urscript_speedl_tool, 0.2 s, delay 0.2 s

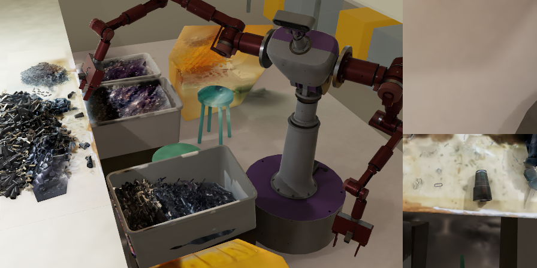R -535 936 1706, -46 88 -13, -39 -7 92, 92. L 664 1543 1318, -14 97 -19, -83 -1 56, 92. Base. Camera 1077, 0 56 83, 100 0 0

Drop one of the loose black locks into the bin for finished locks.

speedl(in_tool([0.034, 0.052, 0.045, -0.12, -0.22, -0.02]), a=5) # right
rq_move(0) # right
speedl(in_tool([0.000, 0.000, 0.000, 0.00, 0.00, 0.00]), a=5) # left
rq_move(0) # left
set_base([0.000, 0.000, 0.00])
